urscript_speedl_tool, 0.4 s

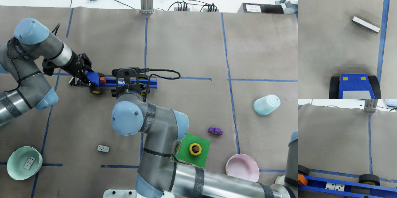R -59 683 310, -4 77 64, 100 -2 9, 26. L -227 735 360, 34 94 -3, 3 2 100, 47. Camera 807, 1 94 35, 100 -1 0

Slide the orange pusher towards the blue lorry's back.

speedl(in_tool([-0.003, 0.001, 0.000, -0.01, 0.00, 0.01]), a=5) # right
rq_move(183) # right
speedl(in_tool([0.000, 0.000, 0.000, 0.00, 0.00, 0.00]), a=5) # left
rq_move(237) # left
